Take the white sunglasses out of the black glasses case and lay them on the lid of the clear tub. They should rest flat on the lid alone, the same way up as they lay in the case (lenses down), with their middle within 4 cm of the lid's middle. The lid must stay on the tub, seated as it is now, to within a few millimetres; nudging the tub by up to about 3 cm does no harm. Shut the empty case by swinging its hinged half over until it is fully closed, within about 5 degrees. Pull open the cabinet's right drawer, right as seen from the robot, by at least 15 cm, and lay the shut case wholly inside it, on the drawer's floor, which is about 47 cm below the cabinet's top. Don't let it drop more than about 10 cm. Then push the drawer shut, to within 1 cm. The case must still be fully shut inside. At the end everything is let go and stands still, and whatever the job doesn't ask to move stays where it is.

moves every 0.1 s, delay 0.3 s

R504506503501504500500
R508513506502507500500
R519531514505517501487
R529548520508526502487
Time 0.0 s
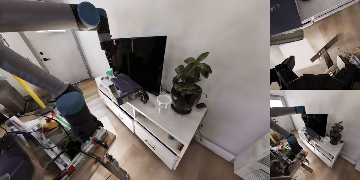C532 R454548407500600498534498406085

R539563526511534502476
R545573530513540503476
R549580533514544503473
R550583534514545503479
R551584534514546503475
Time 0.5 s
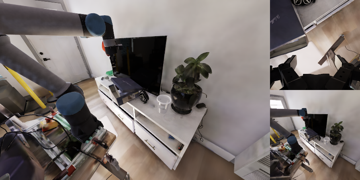C532 R462559413499600506511506401072

R551585534515546503479
R551585534515547503474
R551585534515547504479
R551585534515547504474
R550585534515546504478
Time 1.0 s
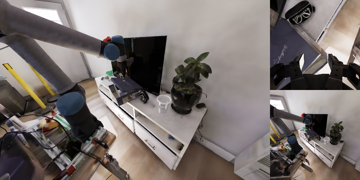C532 R478583424504598521465520409045

R549584533515546504475
R548583532514545503479
R543575528513540503479
R538567525511536503484
R529552520509528502488
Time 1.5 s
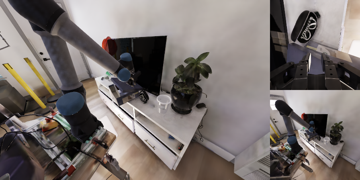C532 R494608435514594532426531440019

R521539515507521502492
R513526510504513501500
R507516505502508501500
R503509503501504500500
R501505501
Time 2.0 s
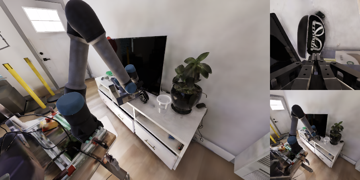C532 R504624442522591536411534470002

R499503500
R499502500
R499501500
R498501500
hold
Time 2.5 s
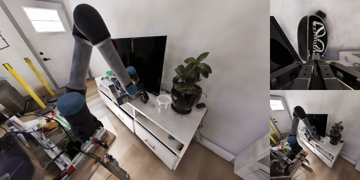C532 R506626442524590536410534473001

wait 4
R500505498499501500499
R500510497499502500499
R501524496497505500499
R502537495496507499499
R505547499496507499499
R508552503496506499499
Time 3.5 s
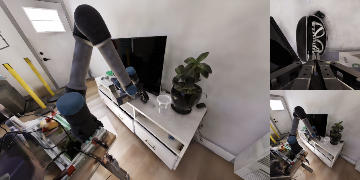C532 R505628442524591535410534474001

R511550508498504499499
R512547510
R511537510
R510529509
R508520507
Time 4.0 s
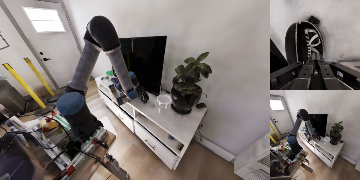C532 R507642442526592530408533478001

R506513505
R507507504499500501514
R508502504497501502507
R511499504496501504520
R513498505494501505520
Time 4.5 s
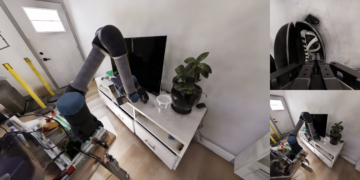C532 R509650444527592530408534478001

R515497505493501506528
R517497506493502506526
R517497506493502506535
R516498505494502505530
R512498504496501504521
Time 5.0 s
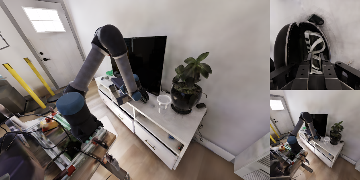C532 R512650445522595524407527478021

R509497503497501502514
R504497502497501501494
R500496501496501499488
R496496501495501498480
R493497500494501498480
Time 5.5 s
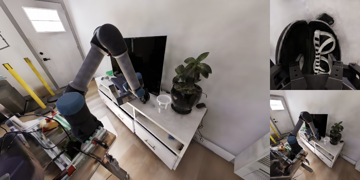C532 R515651446518597518405522478051

R495497500495501498487
R497497501496501499492
R499497501
R501497501
R502496502
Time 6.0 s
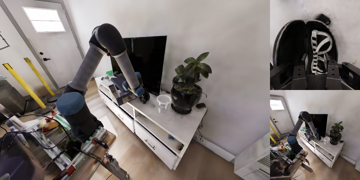C532 R513651446519597513405521477031

R503496502
R503496502
R502497501
R501498501
hold
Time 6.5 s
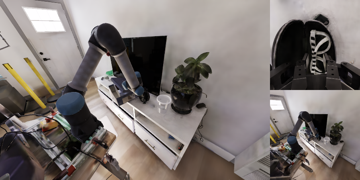C532 R512650446519598511405521477031

hold
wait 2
R500502499499501501493
R501503498498503501493
R501506497497504502487
R501508497496505502487
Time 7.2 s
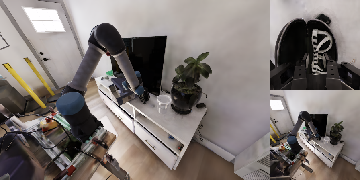C532 R513649446519597512405522478031

R501509497497504502491
R500510498497502502494
R500508498
R499506498
R499505499
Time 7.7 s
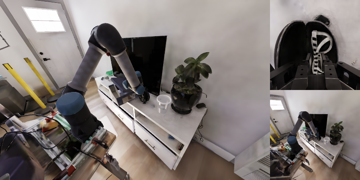C532 R513651446518598508404520481018

R499504499
R499503499
R499503499
R499502499
hold
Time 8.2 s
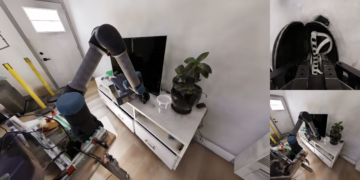C532 R513652445518598507404519481018

hold
R500500500500500500482
R500500500500500500482
R500500500500501500482
hold
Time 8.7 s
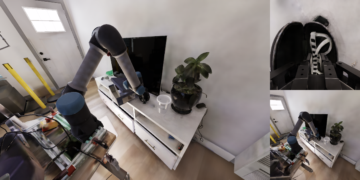C532 R513652445517598507404518481018

R500500500500500500488
R500500500500500500487
R500500500500500500487
hold
R500495500
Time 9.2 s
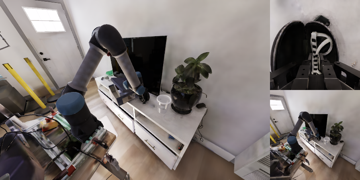C532 R513652445517598507404518481013

R500491499
R501478498
R501467496
R504454482
R506445468
R508434457
R510426449
R512418448
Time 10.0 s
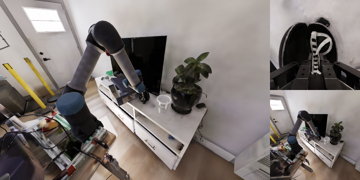C532 R514644443517598506404518481013

R514414448501500499490
R526423450501499497490
R539435452501497495490
R557455454501495492490
R572471456500494490490
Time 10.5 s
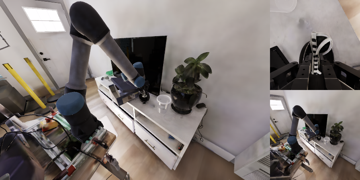C532 R518621429518598507404518481013

R575483461500494489490
R574490465500494489490
R560494473500495491490
R547496479500496493490
R531497486500498495490
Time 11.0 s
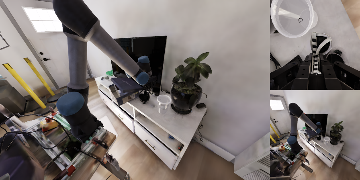C532 R536611416525596508407527476013

R520498491500499497490
R512498495
R507498497
R504498498
R503499499
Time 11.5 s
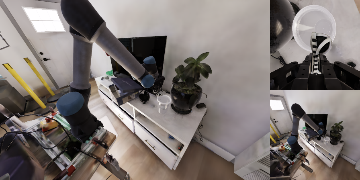C532 R546611411530595509409532473013

R502499499
R502499500
hold
hold
hold
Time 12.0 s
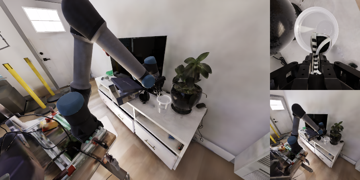C532 R547610411531595509409532473013

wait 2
R502501495
R504502491
R512505479
R518507468
R522511463
R523513461
R520514470
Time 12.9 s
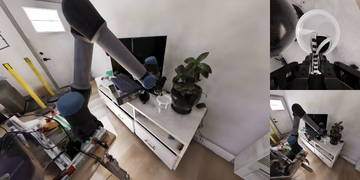C532 R549611408531595509409532473013

R515514480
R510512489
R507510495
R504507497
R502504499
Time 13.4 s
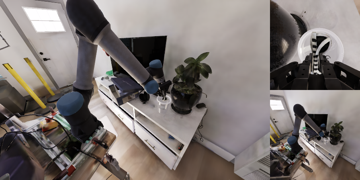C532 R555615399531595509409532473013

R501502499
hold
hold
hold
R500501499500500500514
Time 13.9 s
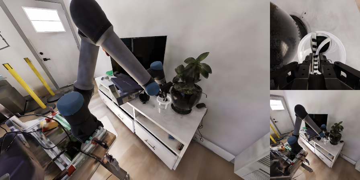C532 R556616398531595509409532473013

R500501499500500500514
R500500500500500500514
R500500500500500500514
R498496500500500500511
R497492500
R492481499
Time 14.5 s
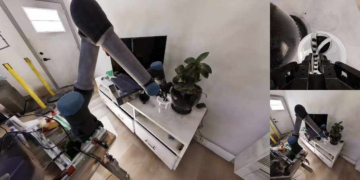C532 R557616398531595509409532473027

R488471499501500500500
R478471512504501501508
R470474524507501501508
R459484542511502502518
R451493557514502502518
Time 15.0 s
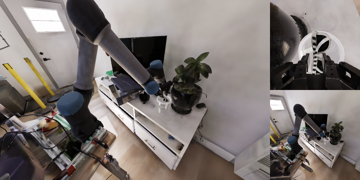C532 R555612398531595509409532473027

R446504567515502503524
R443511572515502502521
R444522572513501502524
R444531571510501501520
R447540567507501501521
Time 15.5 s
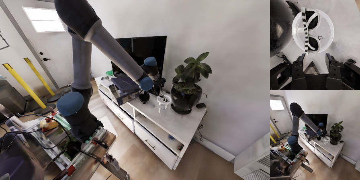C532 R542610412529593520408533479044

R449546564504500501517
R455545556502500501516
R460542549501500500512
R469533537500500500510
R476525528500500500506
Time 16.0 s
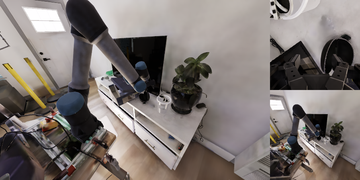C532 R527620433529592528407534483069

R484516518
R491509511
R495505507
R497502504
R498500503
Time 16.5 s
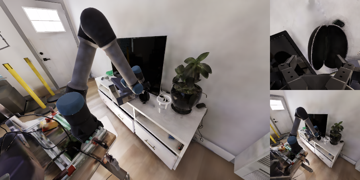C532 R519629441528592528407534483079

R499499503
R499499502
hold
hold
hold
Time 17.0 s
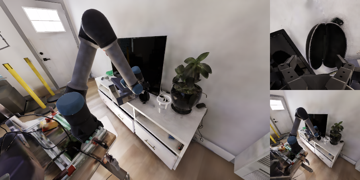C532 R519629442528592528407534483078

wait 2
R502506502499501500500
R504512505499502500500
R508527509
R511540513498503500500
R515551515
R517557517
R515551514
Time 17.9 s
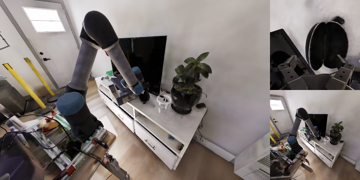C532 R520633444529592527407534484078

R513544512
R509532508
R506523505
R501513502500500500488
R497506500500500500488
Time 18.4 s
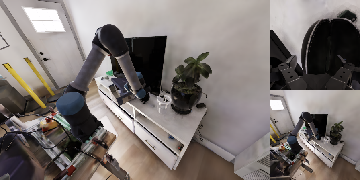C532 R524647448529592526407534485078

R493502498501500497476
R490500496501500494476
R488499493502500491474
R487499491502500488479
R487501490502500487476
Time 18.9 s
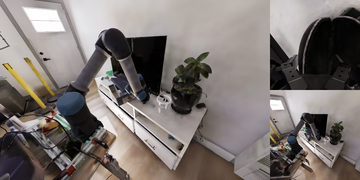C532 R524650449531591526408535485066

R487503488501500488485
R490503490501500491490
R492504492500500494494
R495504494500500497500
R496504495
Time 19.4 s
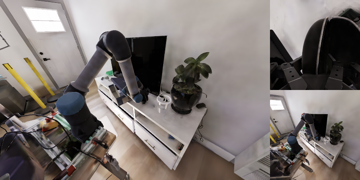C532 R522649447543586528413548487042

R498504497499500500514
R499504498499500501514
R499503498499500501514
R499503498499500501514
R497497497499500501506
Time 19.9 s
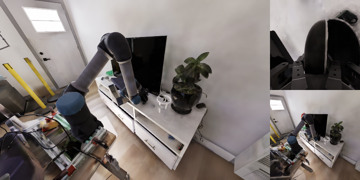C532 R521649446545584529415550487039

R494491495
R486476491
R480462487
R475450485498500503500
R471443485497501506500
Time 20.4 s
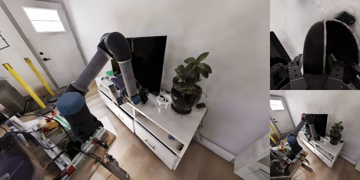C532 R520648445545585528414550486053

R479452491492502516478
R489463498487503524478
R501478506482504532460
R511488512479504536460
R514496513480503534460
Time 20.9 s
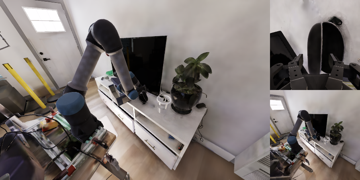C532 R514635441538589524410542485053

R515501513482503530470
R506505508488502521479
R498510504492501514488
R488512501496501508493
R482512499498500504500
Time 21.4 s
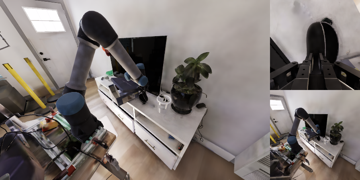C532 R517633445506600504402507484007

R479512498
R479511497
R482509497
R486506498
R490504499
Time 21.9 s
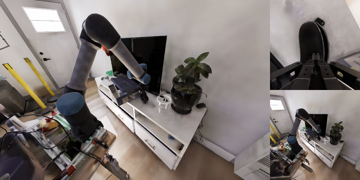C532 R513637445500600500401500484001

R494502499
R496502499
R497501499
R497501499
R498501499
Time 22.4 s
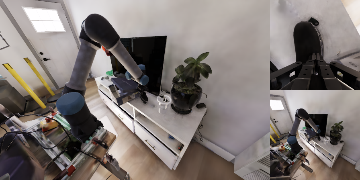C532 R510638445500600500401500484001

R498501499
R498501499
R498501499
R498501499
R498501499
R498501499
R498501499
R498501499
R500500499500501501499
R502500500500502501499
R506499501500504501499
R510499503500505500499
R509501502500505500499
R507504502500504500499
R504506501
